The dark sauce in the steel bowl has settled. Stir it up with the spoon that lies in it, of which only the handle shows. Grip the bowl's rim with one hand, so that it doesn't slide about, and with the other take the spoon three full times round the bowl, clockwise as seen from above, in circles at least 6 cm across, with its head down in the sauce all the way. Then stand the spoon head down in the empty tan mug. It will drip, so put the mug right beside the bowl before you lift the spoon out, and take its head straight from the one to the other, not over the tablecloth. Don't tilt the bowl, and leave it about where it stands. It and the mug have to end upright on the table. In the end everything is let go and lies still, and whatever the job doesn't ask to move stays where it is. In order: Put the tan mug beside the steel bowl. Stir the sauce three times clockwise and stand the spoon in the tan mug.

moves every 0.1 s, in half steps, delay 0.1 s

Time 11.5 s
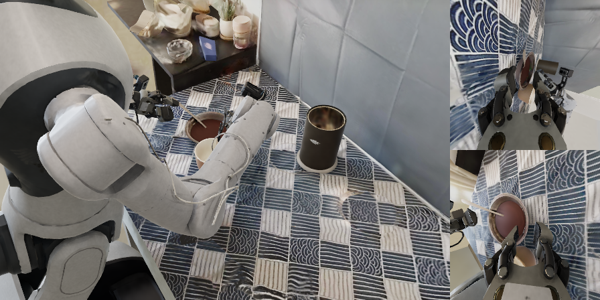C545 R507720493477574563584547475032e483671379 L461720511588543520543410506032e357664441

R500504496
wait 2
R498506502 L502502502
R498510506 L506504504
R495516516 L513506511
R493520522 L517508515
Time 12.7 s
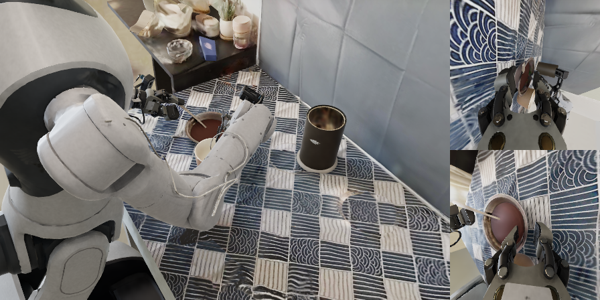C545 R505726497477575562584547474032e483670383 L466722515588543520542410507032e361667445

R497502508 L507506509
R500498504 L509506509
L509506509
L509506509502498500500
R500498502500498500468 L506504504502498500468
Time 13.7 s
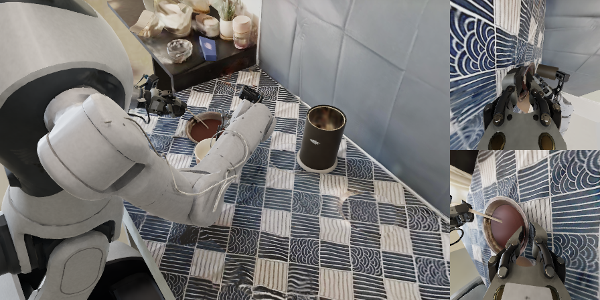C545 R505726498477574563584547475010e483669385 L468723518588543521542410507002e362668447

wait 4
L505480488516506505498
L510460475529510510498
L507452462533514514498
L499450460533516514498
L488454469525514518498
L481462479517512521498
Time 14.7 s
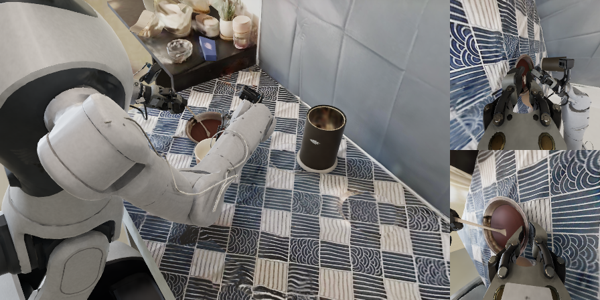C545 R505726498477574563584547475010e483669385 L468713510584549522554418478002e356665446

L480464497514508523498
L477472508512506527498
L488470523518508525498
L502466534524512524498
L521470542527522516498
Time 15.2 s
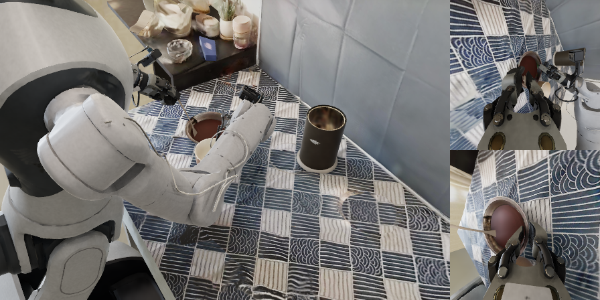C545 R505726498477574563584547475010e483669385 L464706514572565524569438462002e352663455

L537472547528528508498
L547484549522530500498
L555490546515534491498
L556500538503532486498
L556504530497530482498
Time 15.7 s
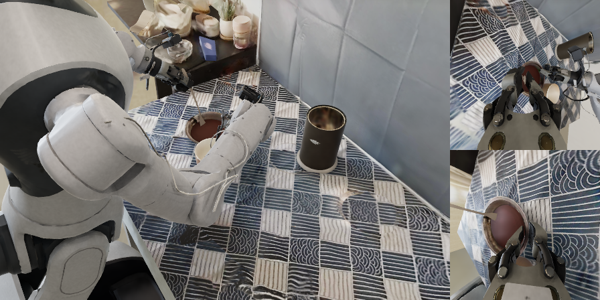C545 R505726498477574563584547475010e483669385 L477703523580560511551444435002e357666474

L547512517485522479498
L538520507475516478498
L521528493469504482498
L507530482465494488498e524516472
L490526469468490494498
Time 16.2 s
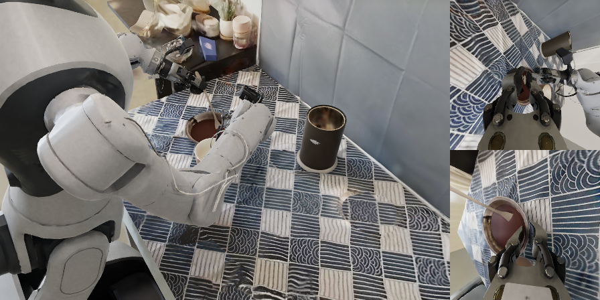C545 R505726498477574563584547475010e483669385 L485709522589545490532423445002e364669478

L478516466476488498498
L462510467486490505498
L454502475491490507498
L453490489499490510498
L452486497505490514498
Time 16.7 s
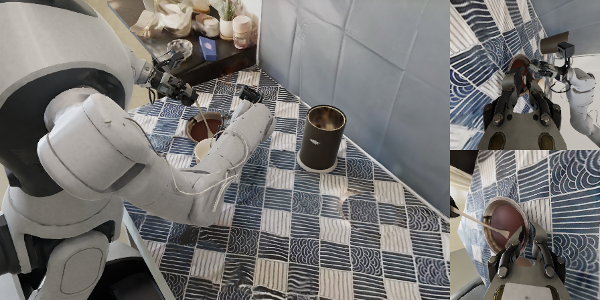C545 R505726498477574563584547475010e483669385 L476711515587548492541419458002e360668470

L460478505513490521498
L465474510518490525498
L483466517527494520498
L496468522531498518498
L518472523531508510498
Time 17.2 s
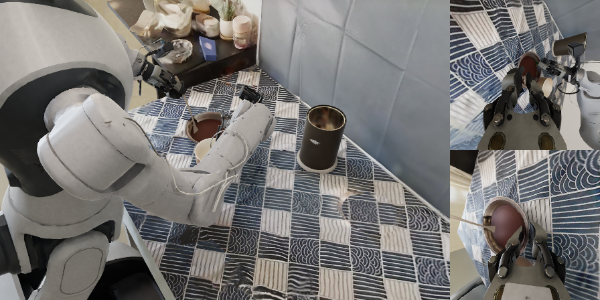C545 R505726498477574563584547475010e483669385 L468706519575565509560438449002e354665470

L534474524530518504498
L542484527521522493498
L548492527513528487498
L544506529499522482498
L542510525490516477498e545516523
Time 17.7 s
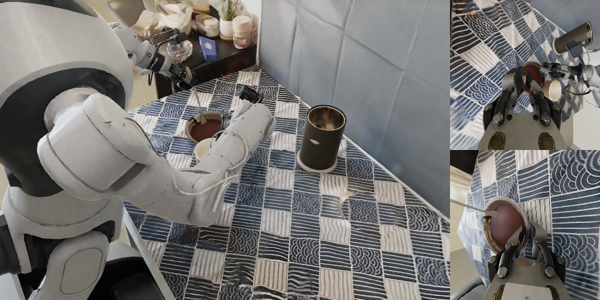C545 R505726498477574563584547475010e483669385 L479703524582558502542443429002e358666480

L533520514477506478498e542520503
L528522504469498480498
L515524487467492486498
L506522474468488492498
L490518463474488498498
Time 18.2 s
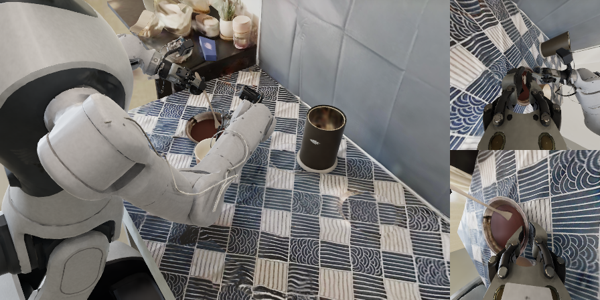C545 R505726498477574563584547475010e483669385 L485709522589544490532422446002e365669479

L477518460478490500498
L464506467486492503498
L455502477491490507498
L453492487499490512498
L452486495505490516498
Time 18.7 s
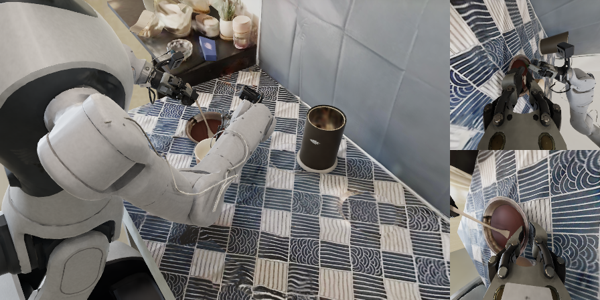C545 R505726498477574563584547475010e483669385 L476712515587548492541419458002e359668471

L460476505513490519498
L465474512518490523498
L483470517527494522498
L496466522531498518498
L519470521531508510498
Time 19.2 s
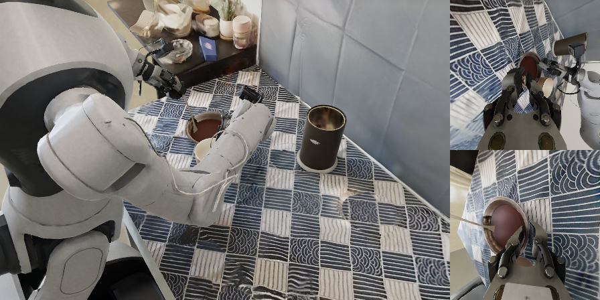C545 R505726498477574563584547475010e483669385 L468706519576565509559438449002e353665471

L534474524530516504498
L544484527521524493498e527508542
L548492529513528485498e533510540
L542504531499520482498
L542510525488516477498
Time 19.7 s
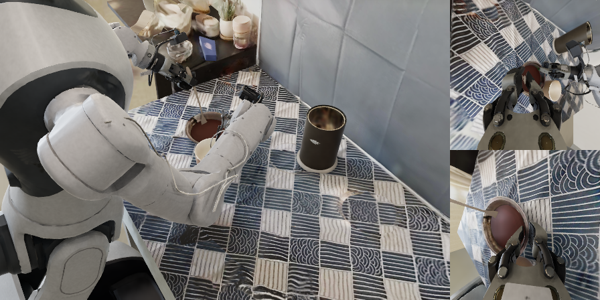C545 R505726498477574563584547475010e483669385 L479703524582558502542443429002e358666480

L533518512477508478498
L526524504471498482498
L517524485469492486498
L508524472466490492498
L492518463472490496498
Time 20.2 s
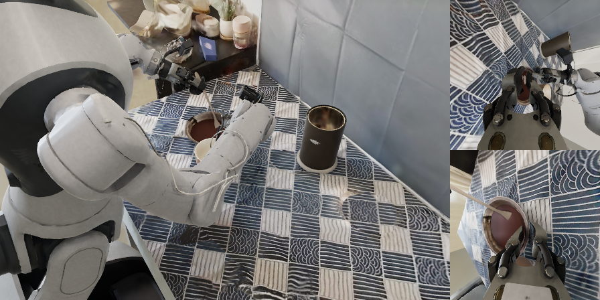C545 R505726498477574563584547475010e483669385 L485708522589543490532422446002e364668480

L479518460478488502498
L464508465486490505498
L456500473494492506498
L451494489499490512498
L450488497505490516498
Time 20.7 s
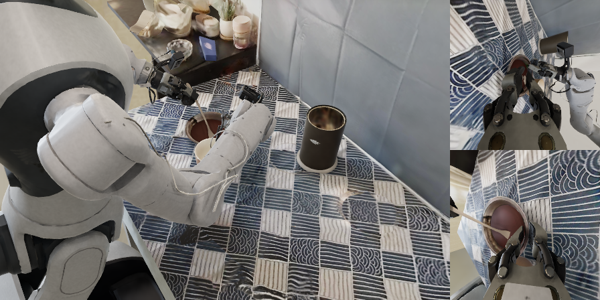C545 R505726498477574563584547475010e483669385 L476711515587549492541419458002e358668472

L460476505513490519498
L465474510518490523498e473486484
L483468517527494522498e486492501
L498466522531498518498
R500498498500500500531 L514456523522508504498
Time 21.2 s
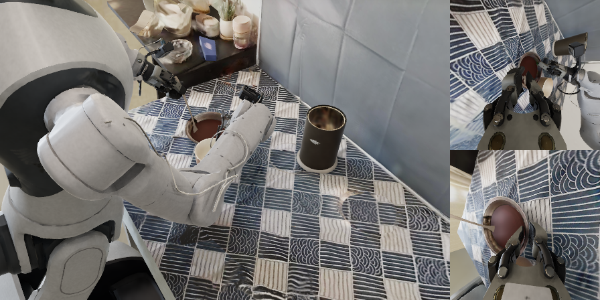C545 R505726498477574563584547475010e483669384 L468706519575565509559438448002e353664470

R500498498500500500531 L526446526511518489498
R502494496500500500523 L523440518503516484498
R504488494500500500506 L520438503497510486498
R509470479500502500540 L519438493493504487498
R514454465502502500540 L519440493491500489498
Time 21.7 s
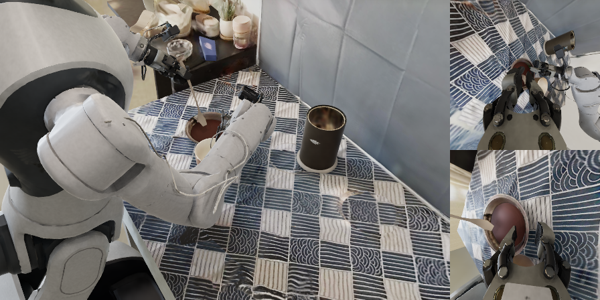C545 R505724496476575561584547474053e483670382 L474692520582557500546433442002e354664477

R518440465502500500540 L512464497494500494498
R516436469502502500540 L506484500
R516436477502502498536 L502494502
R511456483502500498521 L500496502
R509462487502500500507 L500496502
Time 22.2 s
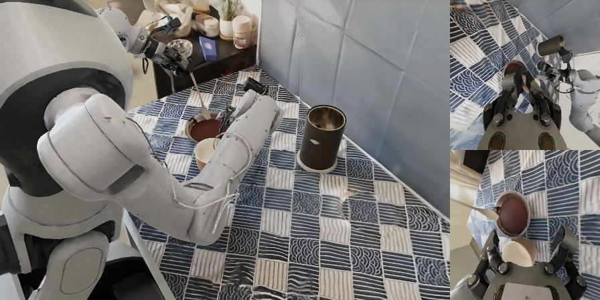C545 R508711488477575562585547475120e485672376 L476688519584555499544431443002e355665477

R507466486
R509468489
R509474491
R507478492e519494483
R506480494e523492484
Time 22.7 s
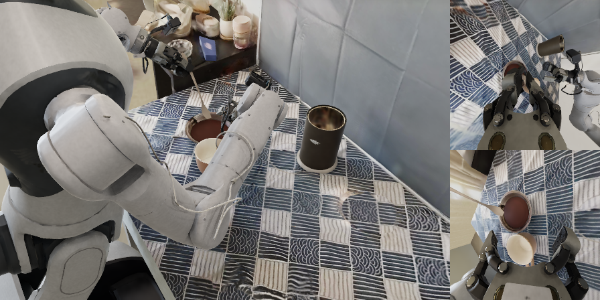C545 R508705486476575562584549474120e486671373 L476687519584554499544431443002e355665477

R508482495
R506482496
R504482496
R504482494e519492485
R506486498e517492487
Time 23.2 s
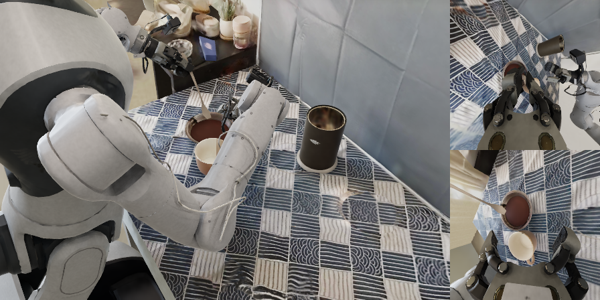C545 R509702484476575562584549474120e489670371 L476687519584554499544431443002e355665477

R506494498
R502496502
R502496502
R502496502
R502494502
R502496500
R502496500
hold
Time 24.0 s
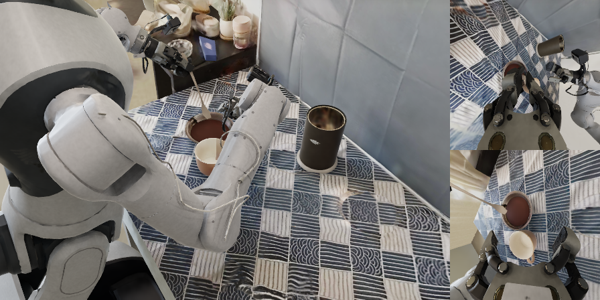C545 R509701484476575562584548475120e491670370 L476687519584554499544431443002e355665477

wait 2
L503500490
L503500480
L507502458498498504498
L510504443
L513500431498500502498
L513504429496498504498
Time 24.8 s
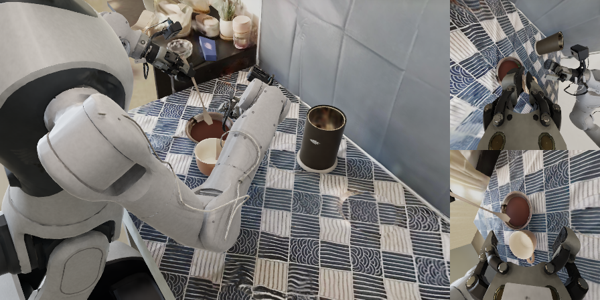C545 R509701484476575562584548475120e491670370 L478687509583556500547431445002e355665473

L513502429
L513502427498500502498
L513502427496500502498
L513502427496500502498
L510514441
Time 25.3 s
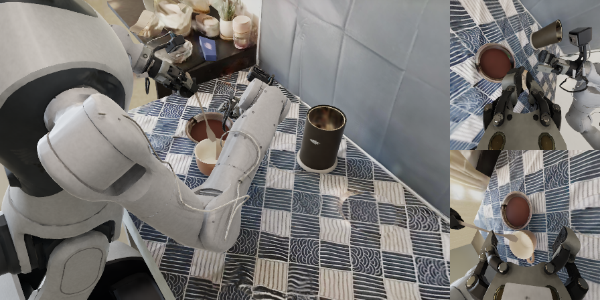C545 R509701484476575562584548475120e491670370 L481688492582557500549430447002e354666466

L510524449496500502498
L504546468494500502498e502502466
L501562484e500500468
L496570498494498500498
L498568498494500498498
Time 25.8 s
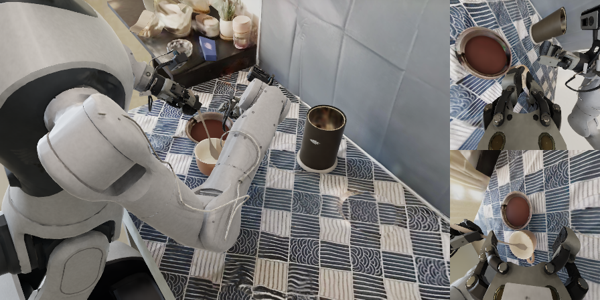C545 R509701484476575562584548475120e491670370 L483698485583556498547428450002e354666459

L496560502492500497498
L494550504490498497498
L496542506490498497498
L496538504490500497498
L498520504496500500540
